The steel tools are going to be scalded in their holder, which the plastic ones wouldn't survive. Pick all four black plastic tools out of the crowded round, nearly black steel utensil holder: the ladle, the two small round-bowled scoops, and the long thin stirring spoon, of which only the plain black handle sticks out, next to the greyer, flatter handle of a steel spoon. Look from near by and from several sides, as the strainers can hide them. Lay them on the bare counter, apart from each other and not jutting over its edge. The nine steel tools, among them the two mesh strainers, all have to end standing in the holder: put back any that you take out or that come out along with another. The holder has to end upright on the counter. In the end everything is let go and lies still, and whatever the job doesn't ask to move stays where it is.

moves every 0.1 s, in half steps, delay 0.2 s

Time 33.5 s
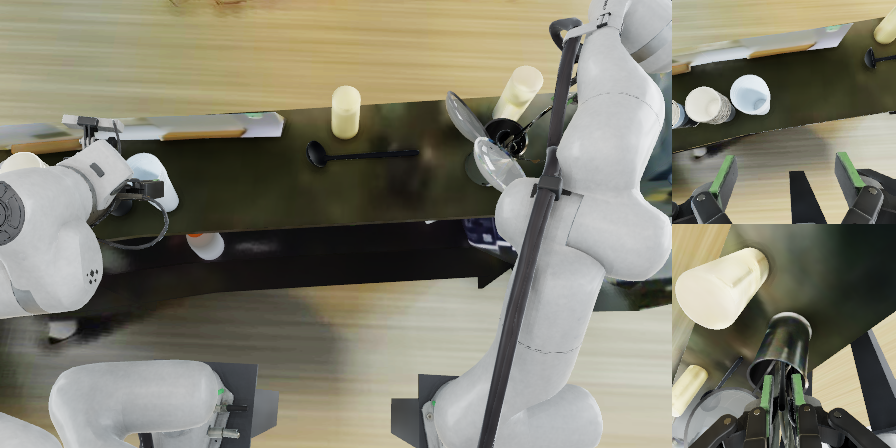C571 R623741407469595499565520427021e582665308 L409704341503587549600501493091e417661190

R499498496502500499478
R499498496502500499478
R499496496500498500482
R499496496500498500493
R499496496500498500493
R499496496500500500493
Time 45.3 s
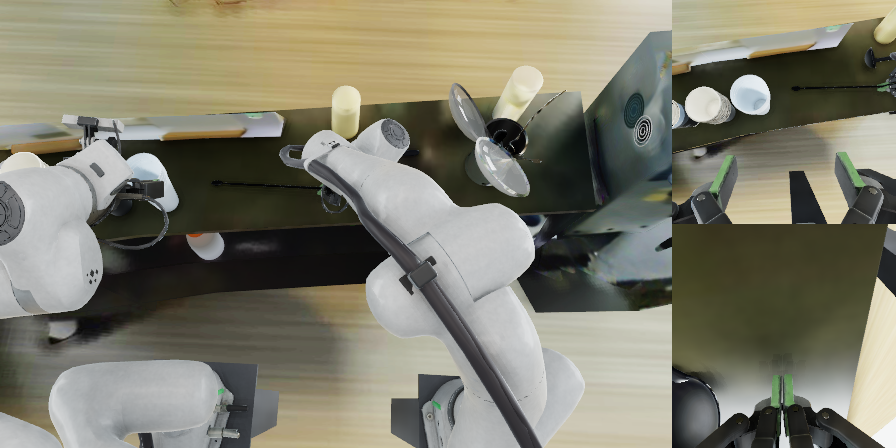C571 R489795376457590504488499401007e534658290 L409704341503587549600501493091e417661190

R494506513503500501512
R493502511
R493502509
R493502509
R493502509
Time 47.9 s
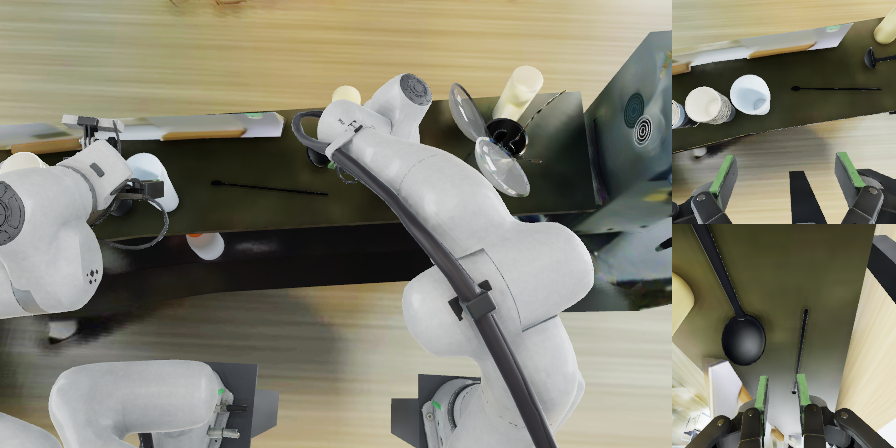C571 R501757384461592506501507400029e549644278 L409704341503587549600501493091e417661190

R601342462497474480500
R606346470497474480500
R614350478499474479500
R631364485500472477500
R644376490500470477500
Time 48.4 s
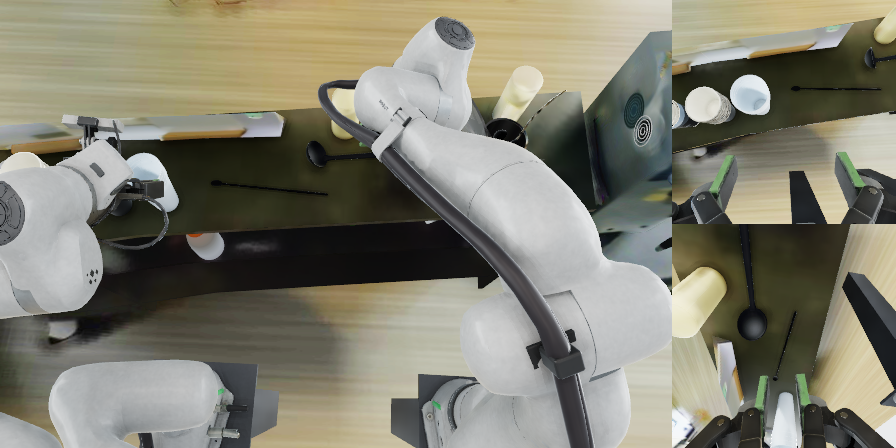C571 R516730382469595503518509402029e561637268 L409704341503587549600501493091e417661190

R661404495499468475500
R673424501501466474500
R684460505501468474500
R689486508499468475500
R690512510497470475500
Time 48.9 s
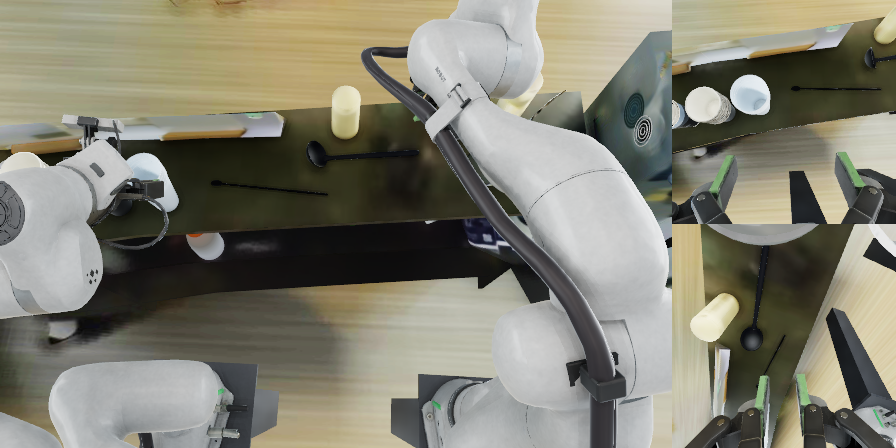C571 R547711385481598503540511409029e568636265 L409704341503587549600501493091e417661190

R687530513497472475500
R675542515496476478500
R662548516496478478500
R639554516497482480500
R620560517499484481500
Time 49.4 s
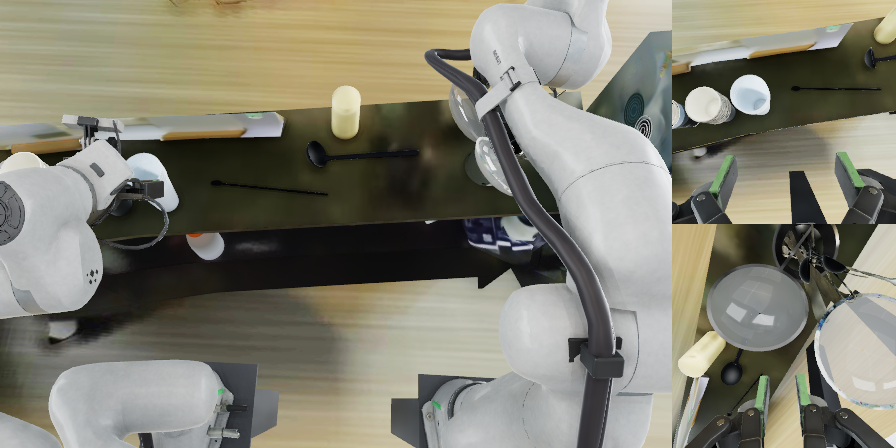C571 R575714388489599503554508416029e570636268 L409704341503587549600501493091e417661190

R586572512498488484500
R563582508498492488500
R537590501496496491500
R522594496497498493500
R511580494
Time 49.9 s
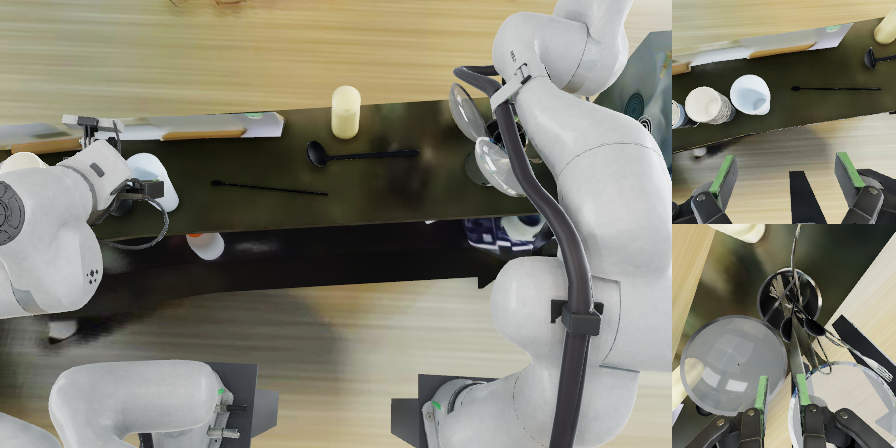C571 R591728392496600503561504421029e568639274 L409704341503587549600501493091e417661190

R505566492
R503540490
R503522490
R505510490
R505504490
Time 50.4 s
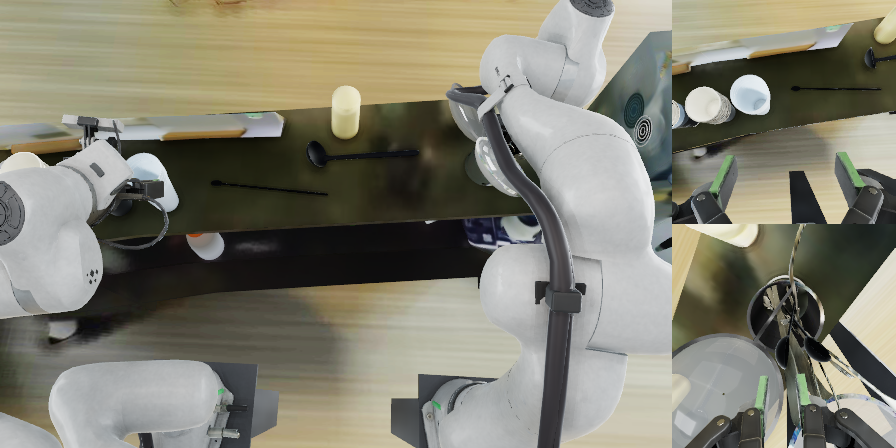C571 R591738392498600502562503421029e567640278 L409704341503587549600501493091e417661190

R505504490
R505504490
R505504490
R505504490
R503504490
R501502491
R500500494
R500498494
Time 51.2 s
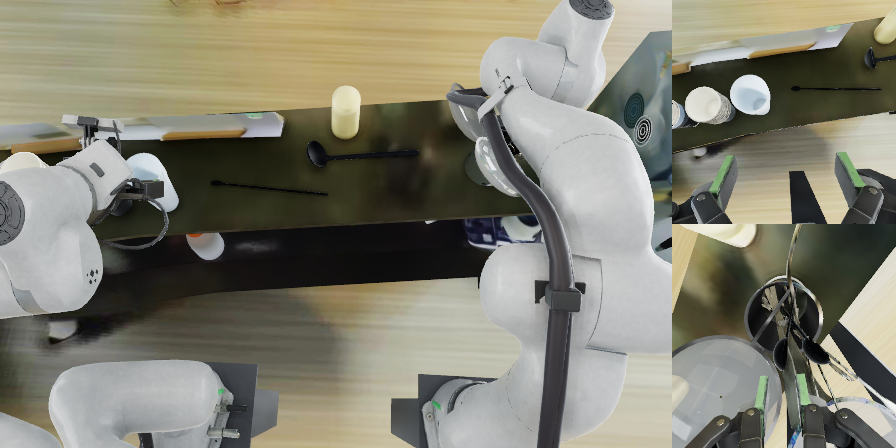C571 R592739391498600502561503421029e567640278 L409704341503587549600501493091e417661190

R500496496
R500496496
R500496496
R500496496
R500496496
R500494496
R500494496
R499496498
hold
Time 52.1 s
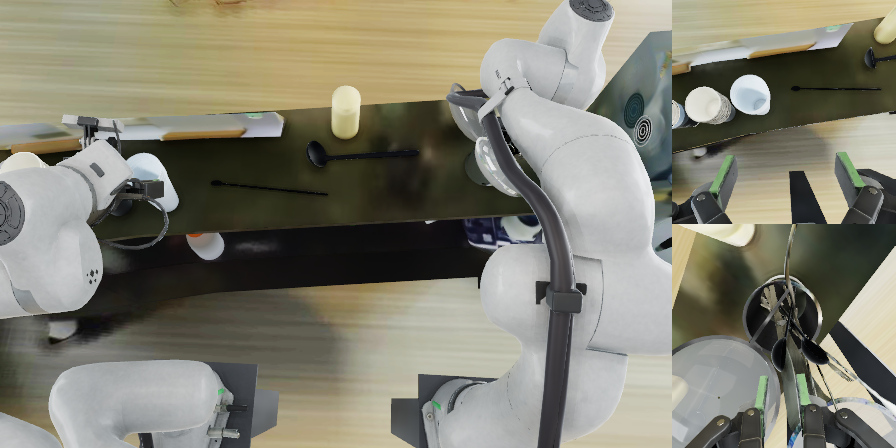C571 R592738391497600502561503421029e567640278 L409704341503587549600501493091e417661190

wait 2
R501516502499502503500
R502530506500506504500
R504544509500508504500
R506552515498508505500
R506552515499506503500
R504548516
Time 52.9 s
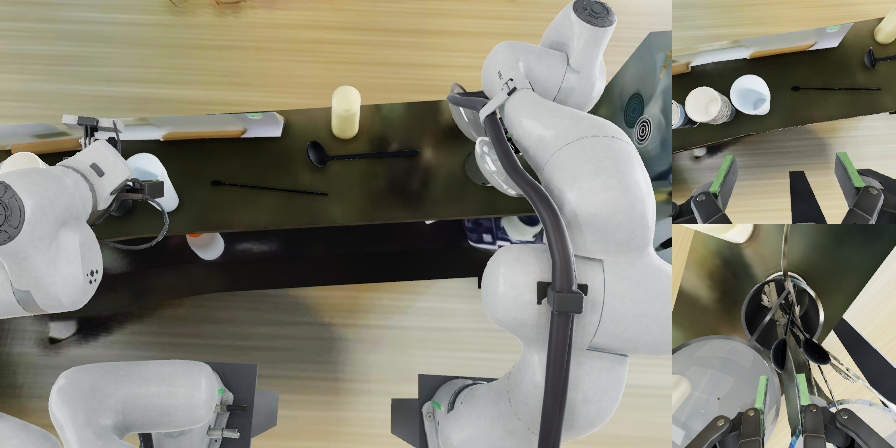C571 R592742390494600502559505419029e567640278 L409704341503587549600501493091e417661190

R501542515
R499538513
R498538511
R498538511
R499538509
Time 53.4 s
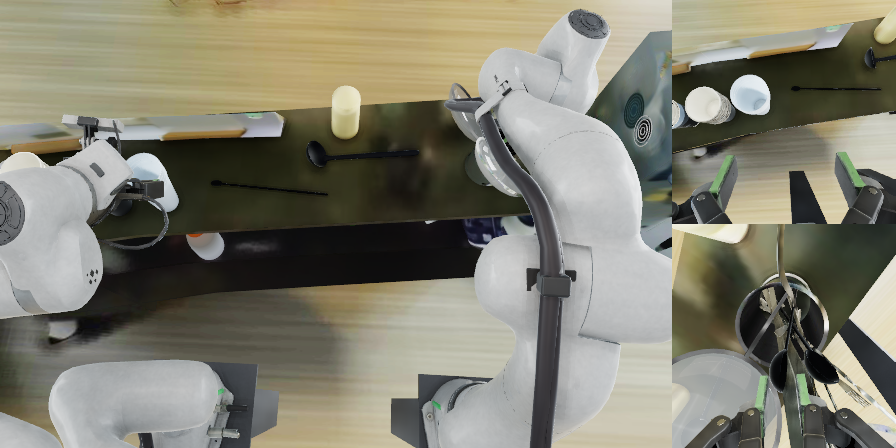C571 R592748391494600502557505418029e566642281 L409704341503587549600501493091e417661190

R499538509
R500530511
R500522511
R500514511
R500510511
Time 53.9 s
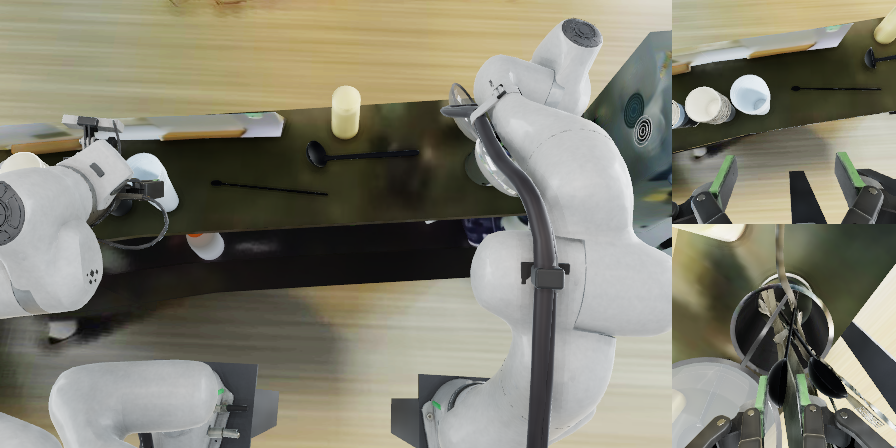C571 R592753391494600502557505418029e566643283 L409704341503587549600501493091e417661190

R500510511
R501508508
R501506508
R501504508
R501502508
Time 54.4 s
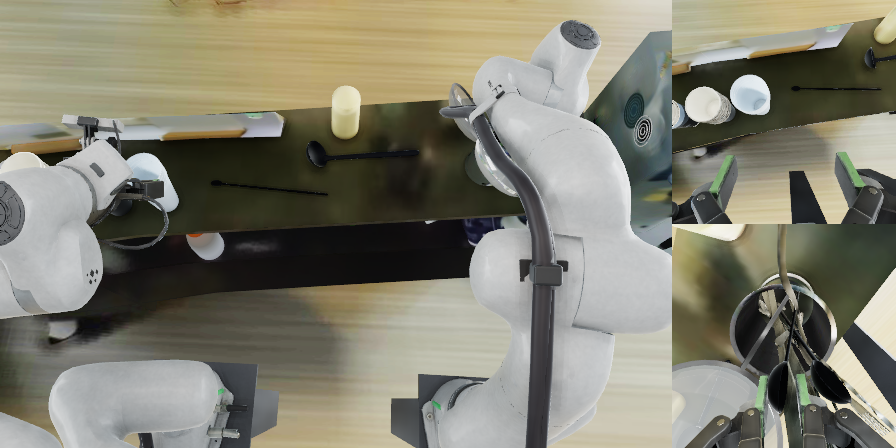C571 R592754391494600502557505418029e565643284 L409704341503587549600501493091e417661190

R501502508
R501502508
R501502508
R501500508
R503500507
R501500504
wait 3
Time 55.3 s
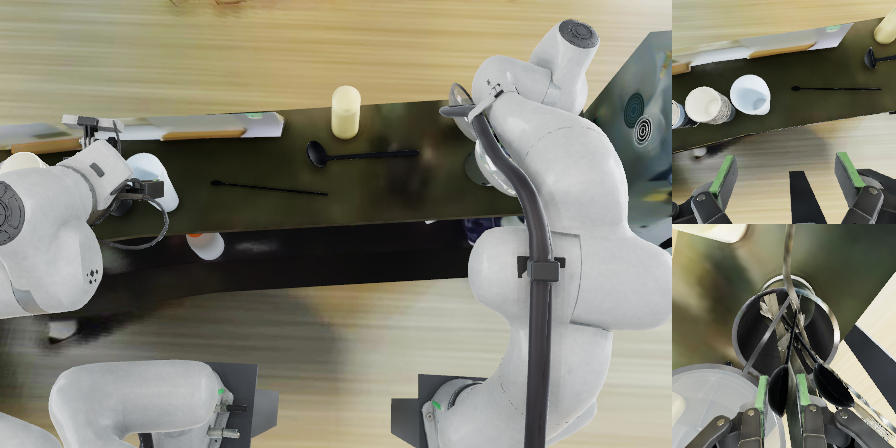C571 R592754392494600502557505418029e565644285 L409704341503587549600501493091e417661190

hold
R500498500498500501470
R500498500498500501470
R500500500498500501474
R499500498498500501485
R500500496497500499488
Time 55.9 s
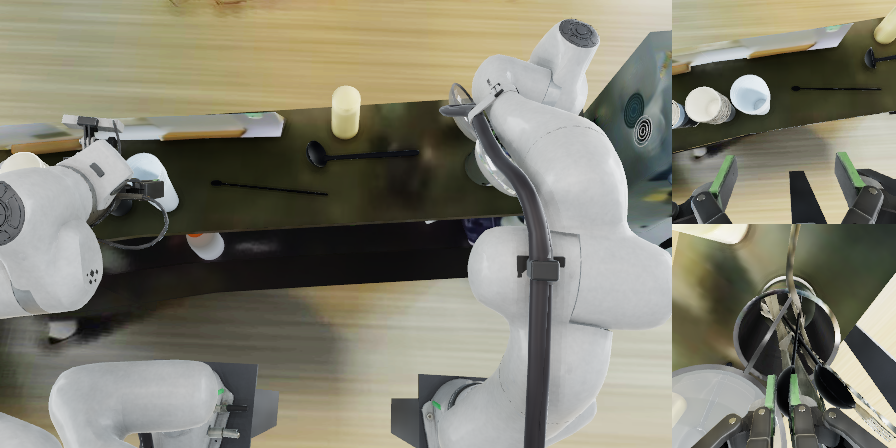C571 R592754393494600502557505418012e565644285 L409704341503587549600501493091e417661190

R500500496497500499488
R500500496497500499488
R500500496
R500500496
R500500496
R500500496
R495484493
R488468492
R481450490
R476434488
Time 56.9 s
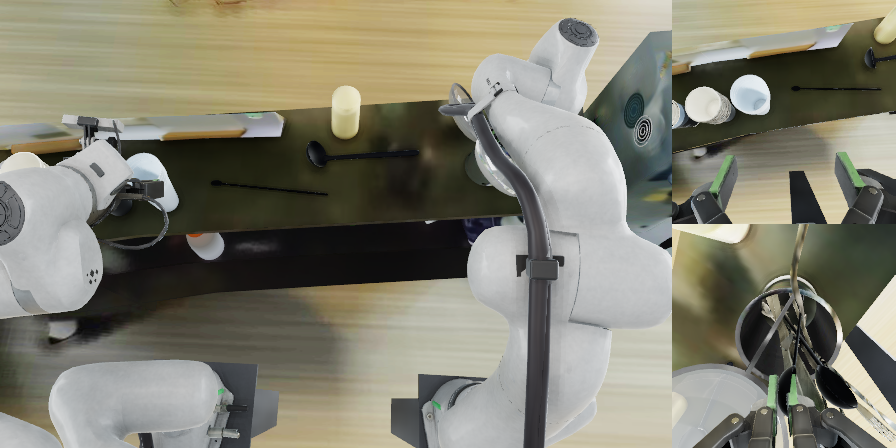C571 R591753393494600502558505419012e565644284 L409704341503587549600501493091e417661190

R468414482
R462400478
R454382475
R450372474
R446364471
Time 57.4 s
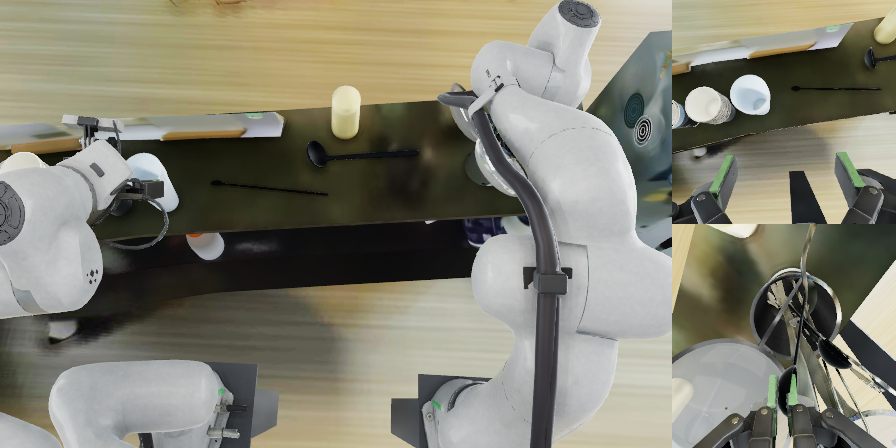C571 R587741393495600501559504419012e566641280 L409704341503587549600501493091e417661190

R446364471
R446366471501506497490
R445368474502506495490
R436370473505510485490
R430370473509512478490
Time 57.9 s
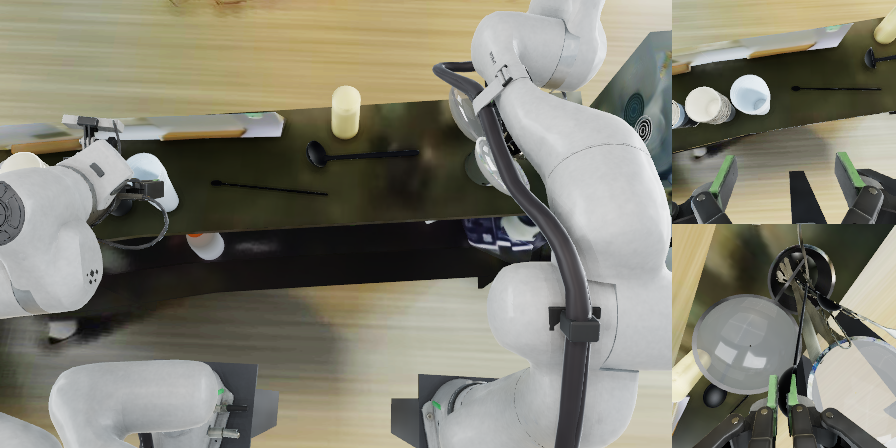C571 R577717391495600502558505419012e568638271 L409704341503587549600501493091e417661190

R426376474513514472490
R426384474516516468490
R438400477514516469490
R447414477513514472490
R461434483511512479490
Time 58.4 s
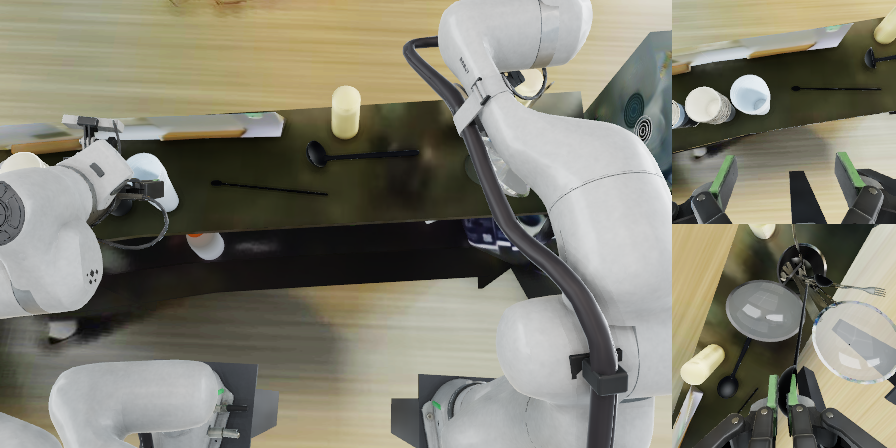C571 R564695388511599509554501416012e568635264 L409704341503587549600501493091e417661190

R471448485508510482490
R485466489507508489490
R494480489503506492490
R501488491503506497490
R503492490
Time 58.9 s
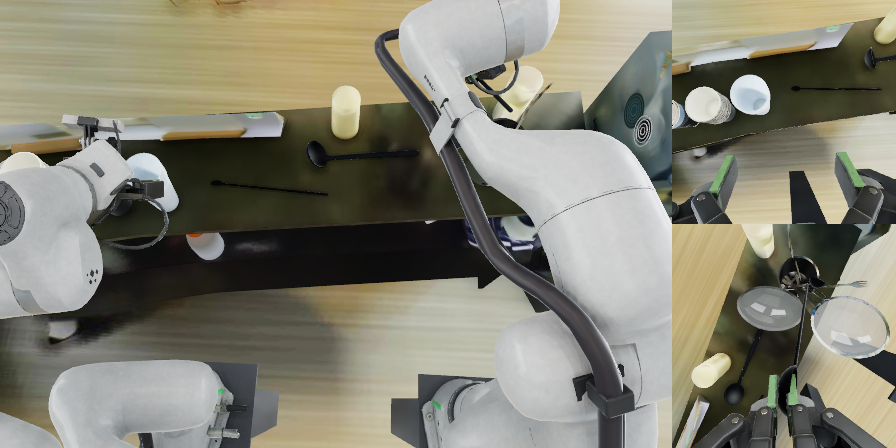C571 R558686387522597513551500414012e567635262 L409704341503587549600501493091e417661190

R501494491
R501494491
R501494491
R501494491
R501494491
R499494492
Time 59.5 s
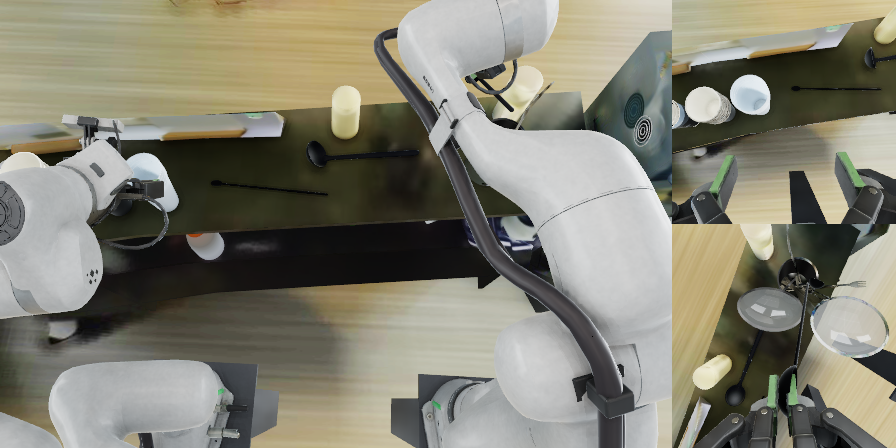C571 R558686387522597513550500413012e567635262 L409704341503587549600501493091e417661190

R498494490
R499498492
R500500494
R500502496
R500504496
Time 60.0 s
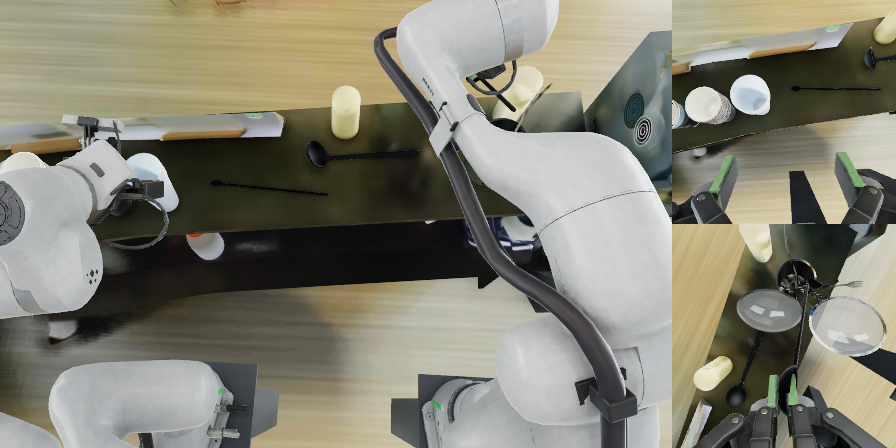C571 R558685386523596513549501413012e567635261 L409704341503587549600501493091e417661190

R500504496
R500504496
R500504496
R500504496
R500504496
R500504496
R501502497
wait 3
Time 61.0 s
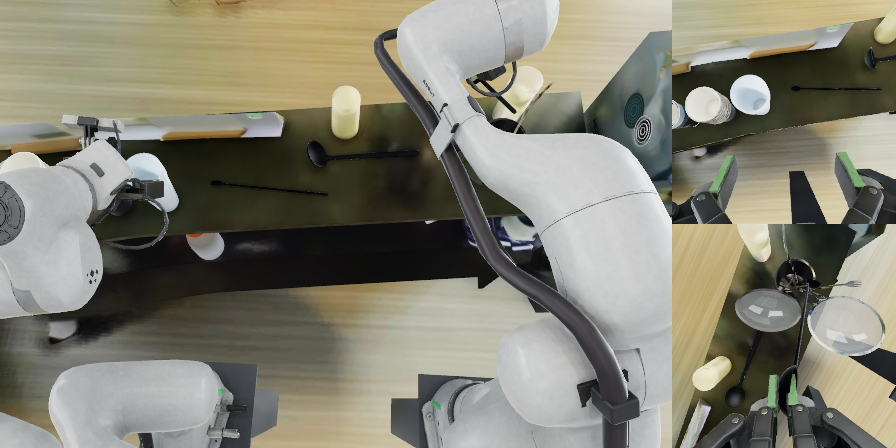C571 R558685385523596513549500413012e567635261 L409704341503587549600501493091e417661190

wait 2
R477504500501500497490
R455508500502500495490
R418516499505502490490
R390520499508502486490
R360528497508502482490
R340534501509504479490
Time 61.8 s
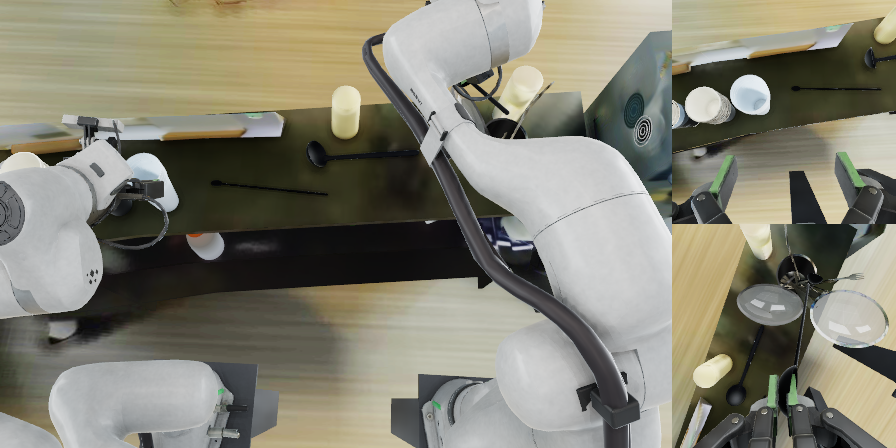C571 R550686384526595515548500412012e565635261 L409704341503587549600501493091e417661190

R332552502510506477490
R335566505511508472490
R362594507511508472490
R387618513509508473490
R429648516510508475490
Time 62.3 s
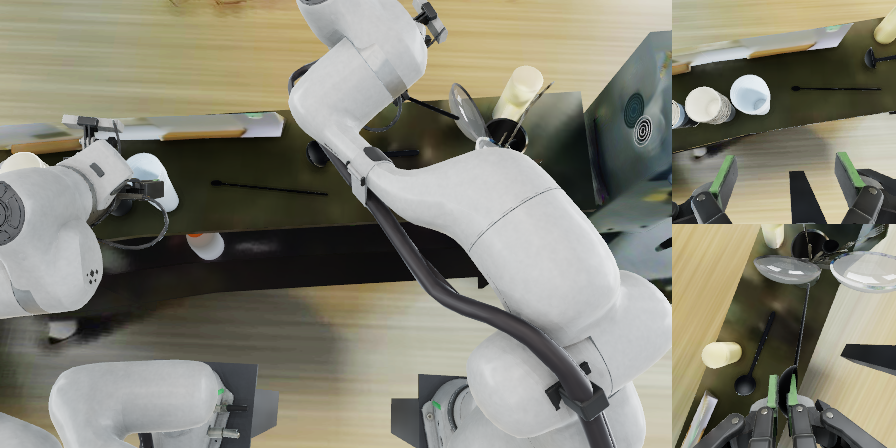C571 R519696380539589522547501412012e556637264 L409704341503587549600501493091e417661190

R462670519509508478490
R494686517509506479490
R516694513508504482490
R525690510508502486490
R530684506508502488490
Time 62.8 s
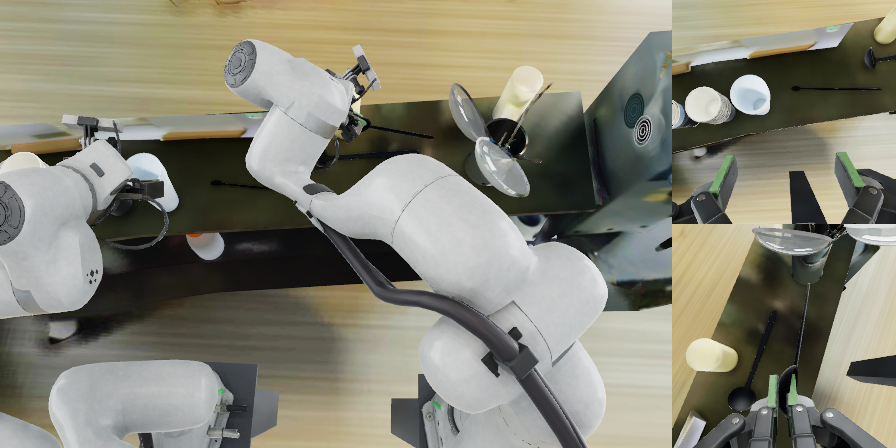C571 R511725381554580524542499409012e545642272 L409704341503587549600501493091e417661190

R531666510507502491490
R535650513504502494490
R536632521503500497490
R537618524
R539610530
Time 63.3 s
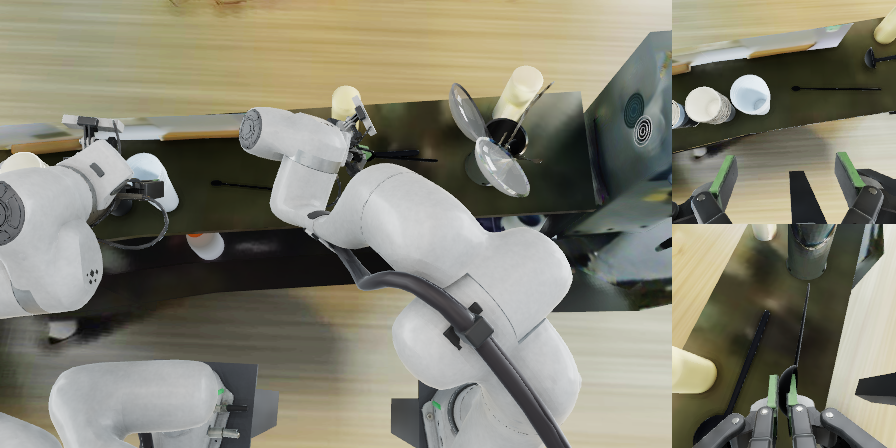C571 R517756380561574527542499409012e538648278 L409704341503587549600501493091e417661190

R542608531501500502490
R544608531
R542610531
R528606524
R513600518
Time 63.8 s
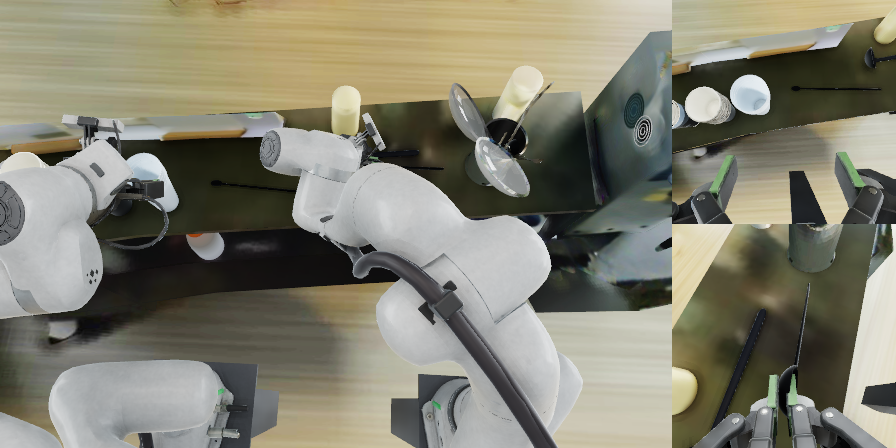C571 R524772383562573528542500409012e535652283 L409704341503587549600501493091e417661190

R498596511
R488592507
R485582510
R485576510
R485568510
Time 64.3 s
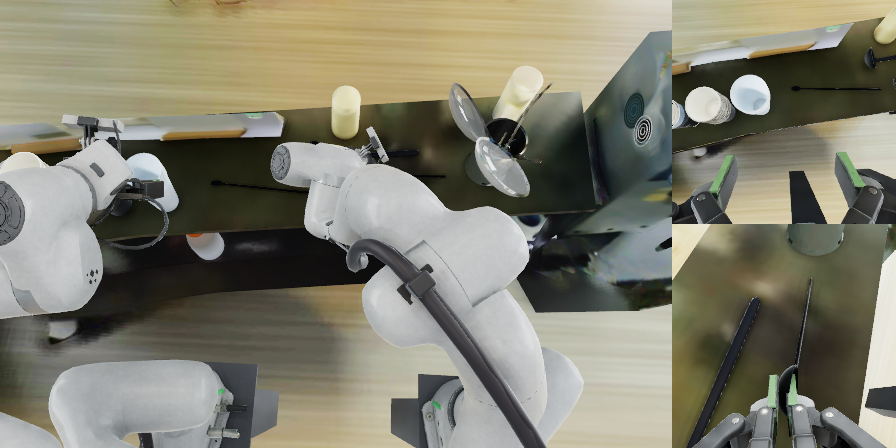C571 R525785383562573529542500409011e532658288 L409704341503587549600501493091e417661190

R487564511
R489552511
R492544512
R493536511498502505521
R493532511498502505521
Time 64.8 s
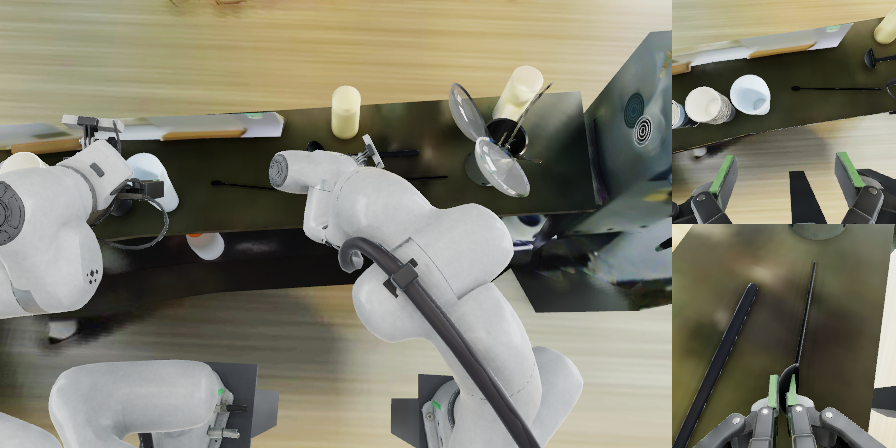C571 R524791383563573529542500409011e529661290 L409704341503587549600501493091e417661190

R493530511498502505520
R493528511498502505511
R493526511
R495524510
R495524510
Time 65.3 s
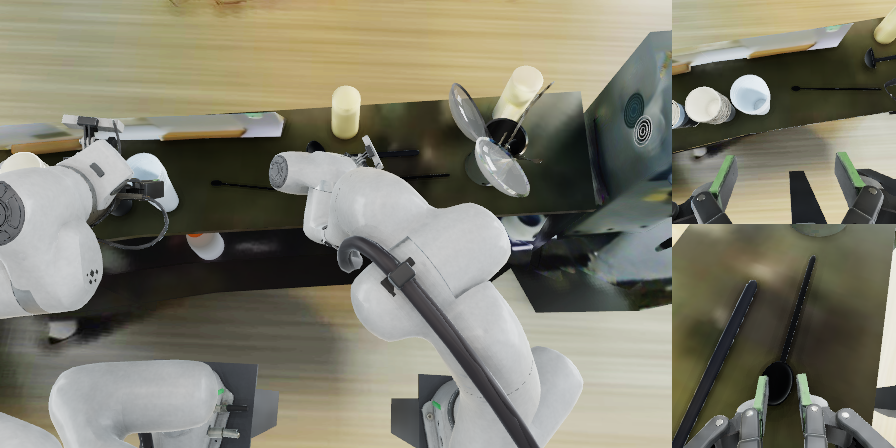C571 R524792383563573529542500409031e529662291 L409704341503587549600501493091e417661190

R495524510
R495524510
R495524510
R497524510
R498520507
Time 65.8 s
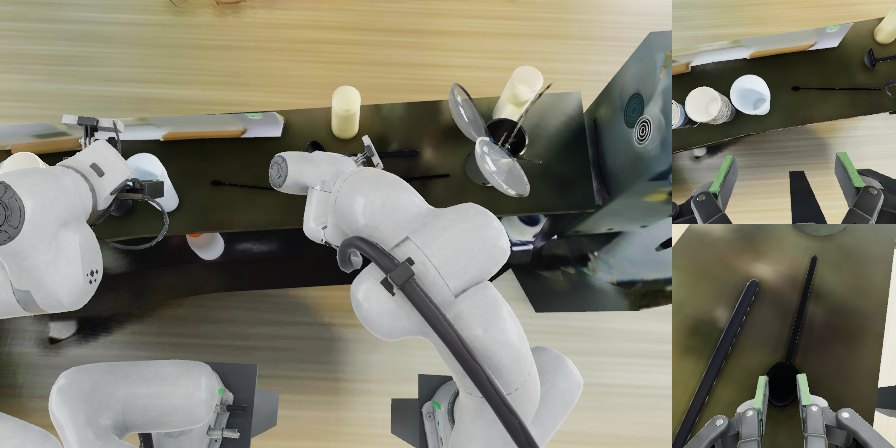C571 R524793384562573529542500409031e528663291 L409704341503587549600501493091e417661190

R499512503
R497506499
R495502498
R497502497
R497502497
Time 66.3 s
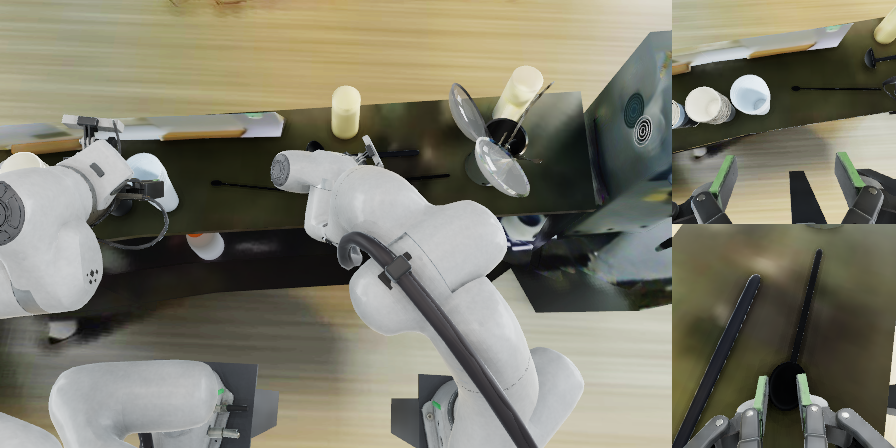C571 R524795385562573529542500409031e528664293 L409704341503587549600501493091e417661190

R499502496
R499502496
R499502496
R499502496
R499502496
R499502496
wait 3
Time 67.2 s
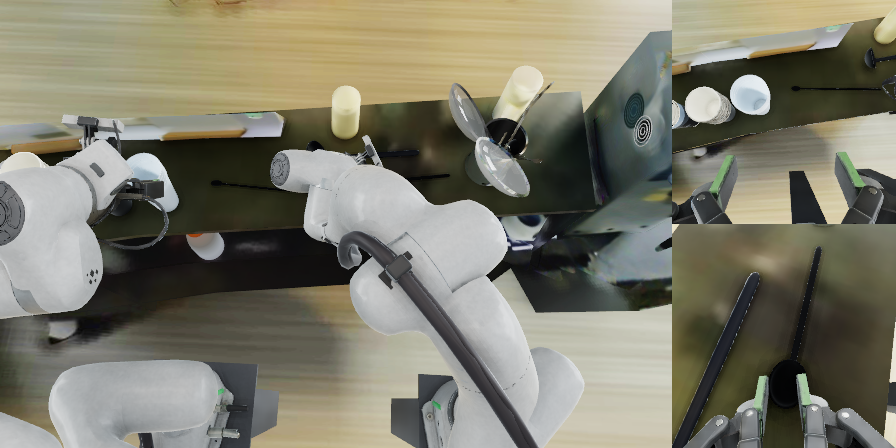C571 R523795385561574528541500409031e528664293 L409704341503587549600501493091e417661190

hold
R494478496
R487460494
R476422488
R469388480
R468346472496494500500
R470316466494488500500
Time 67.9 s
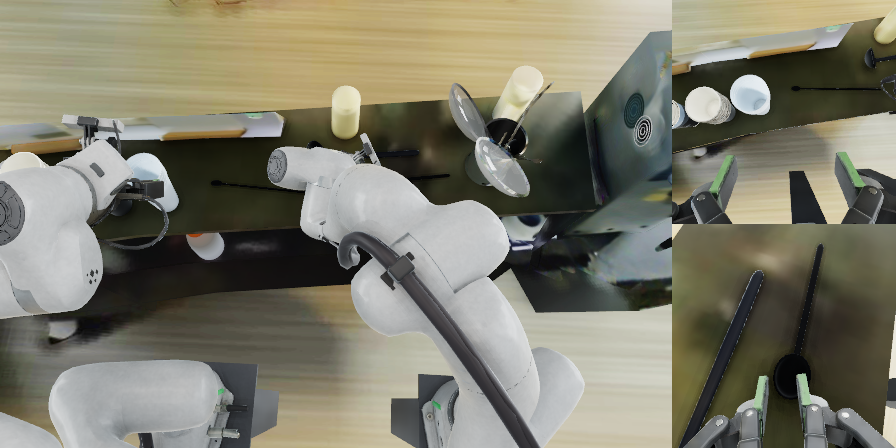C571 R520790385560575528541501409031e530661290 L409704341503587549600501493091e417661190

R487298464488478507500
R507294461483468511500
R529296459478460515500
R546300457475454518500
R558306457474450521500
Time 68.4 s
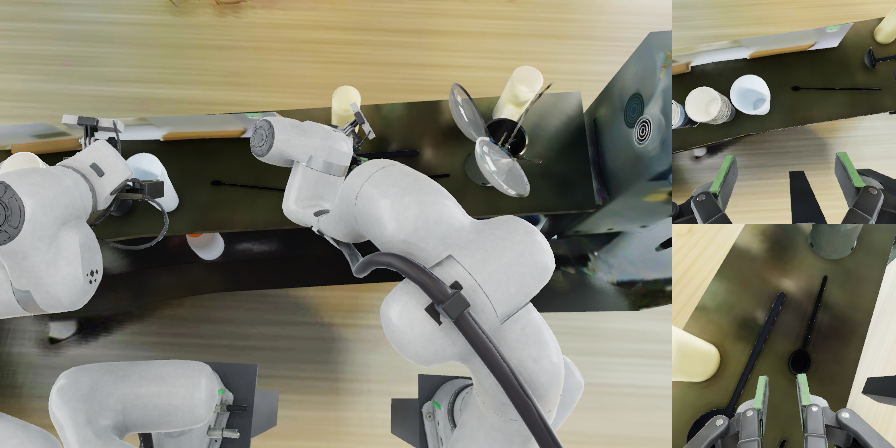C571 R513757385551580532553499415031e541648279 L409704341503587549600501493091e417661190

R565312458474446523500
R584332462474442527500
R600350464472438528500
R632386471473438530500
R657416479473438530500
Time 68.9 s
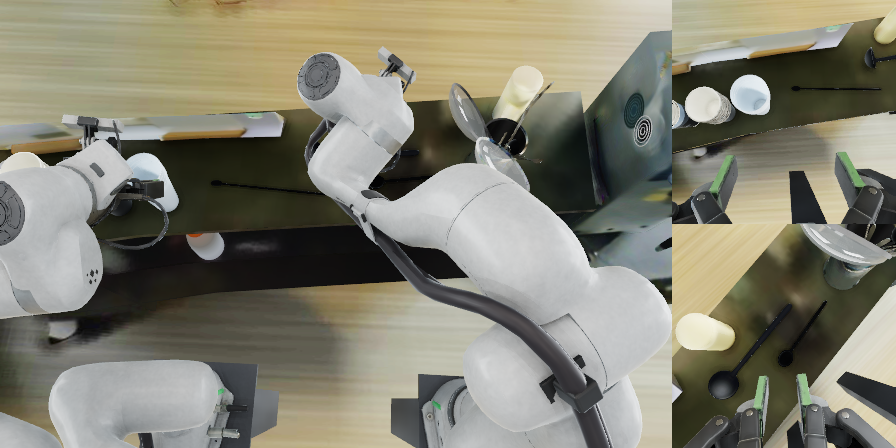C571 R527718383524592530580498440031e562635261 L409704341503587549600501493091e417661190

R675458483476442526500
R680488485477444524500
R679514486478448521500
R673530488477452519500
R670534491477454519500
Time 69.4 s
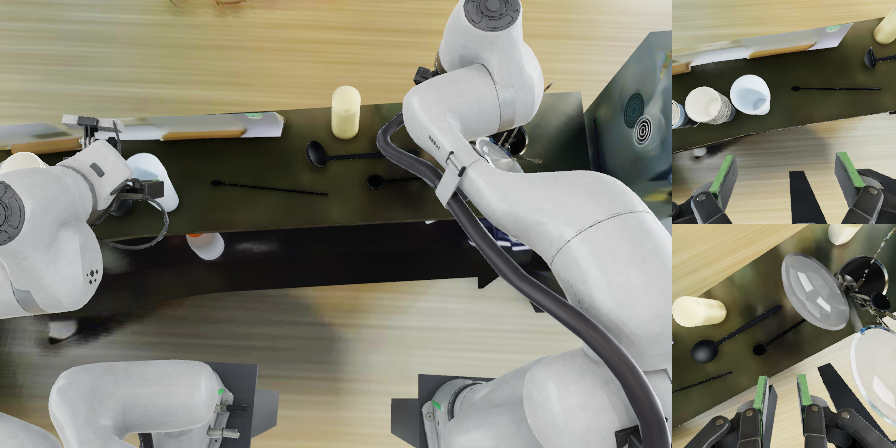C571 R561709384499598521595508470031e574633253 L409704341503587549600501493091e417661190

R669532500477456517500
R661532508480460514500
R651534515481462512500
R624548517482466509500
R601560518481470507500
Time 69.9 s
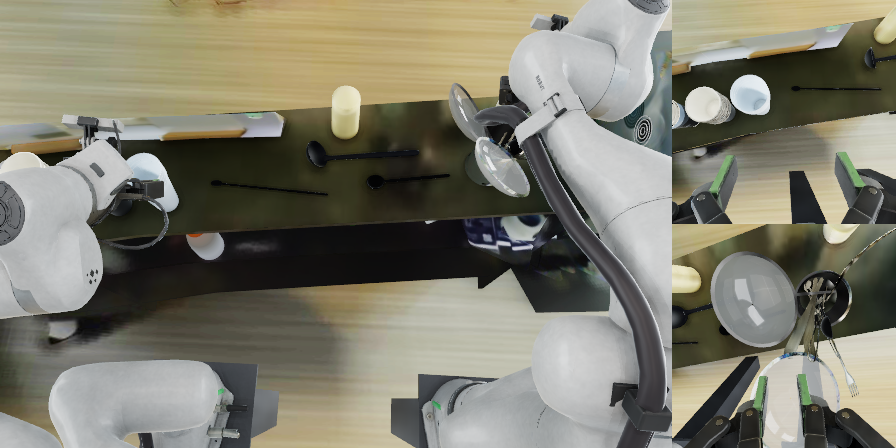C571 R590714383483598510598518491031e576635260 L409704341503587549600501493091e417661190

R564578516484478504500
R535590513487486501500
R508594505489492500500
R494592502493494498500
R492576501
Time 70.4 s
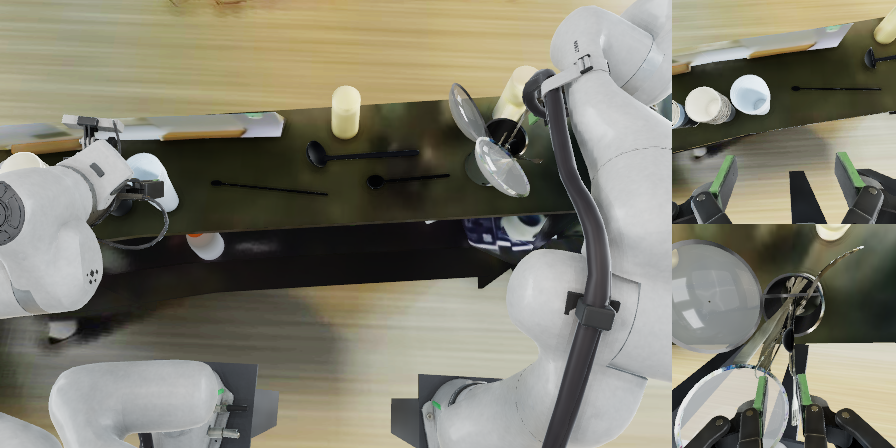C571 R602727385478598501598522503031e573639274 L409704341503587549600501493091e417661190

R493566498
R496542495
R498524494
R500510494
R500506494
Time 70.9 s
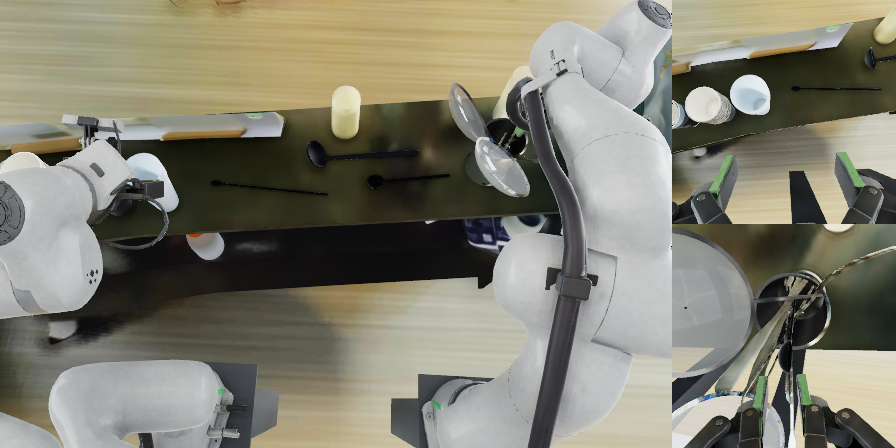C571 R601738386479598499598521504031e571641279 L409704341503587549600501493091e417661190

R500504494
R500504494
R500502494
R500502494
R500502494
R500502494
R500502494
R500502494
R498500494
